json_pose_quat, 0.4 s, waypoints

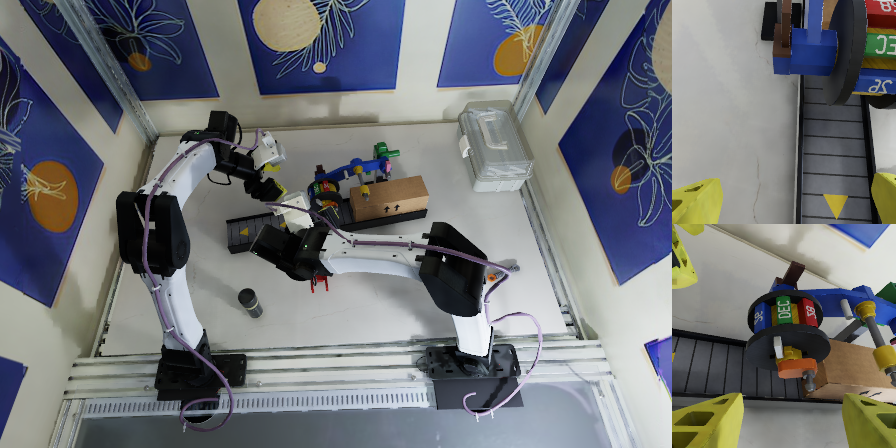R 298 32 190, 90 -14 -41, 6 -90 44, 49. L 431 127 161, 16 -69 -70, -97 -26 3, 74. Camera -196 -23 941, 53 1 -85, -3 -100 -3
{"right": {"position": [0.298, 0.032, 0.190], "rotation": [0.174, 0.828, 0.144, 0.513], "gripper": 0.049}, "left": {"position": [0.431, 0.127, 0.161], "rotation": [0.244, 0.734, -0.559, 0.297], "gripper": 0.074}}

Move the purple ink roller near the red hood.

{"right": {"position": [0.298, 0.031, 0.190], "rotation": [0.175, 0.828, 0.145, 0.513], "gripper": 0.050}, "left": {"position": [0.394, 0.203, 0.129], "rotation": [0.139, 0.805, -0.560, 0.136]}}
